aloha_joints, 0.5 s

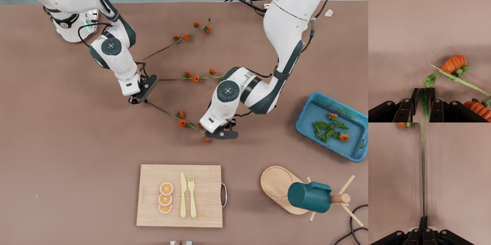R joints 32 23 9 -141 -7 175 -11, 379 -164 14, 11 16 -98, 84 -54 0, 1. L joints -28 38 -8 -107 11 145 -41, 514 157 15, 0 0 -100, -3 -100 0, 23. Camera 862 41 1059, -34 -2 -94, 0 100 -2
[-0.495, 0.664, -0.138, -1.872, 0.184, 2.530, -0.721, 0.25, 0.560, 0.406, 0.153, -2.453, -0.115, 3.052, -0.190, 0.01]

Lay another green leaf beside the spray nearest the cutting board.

[-0.428, 0.426, -0.182, -1.953, 0.136, 2.373, -0.667, 0.26, 0.560, 0.406, 0.153, -2.453, -0.115, 3.052, -0.190, 0.00]
